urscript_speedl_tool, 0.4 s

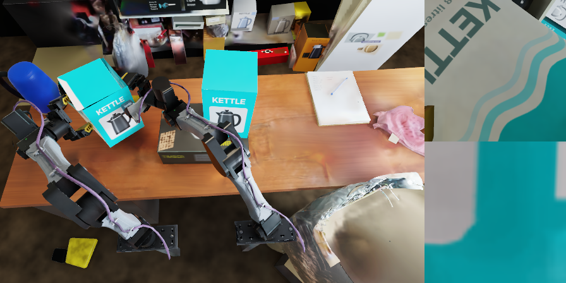R -317 730 588, -91 7 41, -4 -100 7, 89. L -457 709 479, 30 38 87, -38 -79 48, 88. Camera 966, -1 89 46, 100 1 0

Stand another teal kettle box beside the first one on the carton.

speedl(in_tool([0.090, 0.182, -0.130, -0.10, -0.08, -0.04]), a=5) # right
rq_move(13) # right
speedl(in_tool([-0.169, 0.075, -0.054, 0.11, -0.23, 0.07]), a=5) # left
rq_move(12) # left
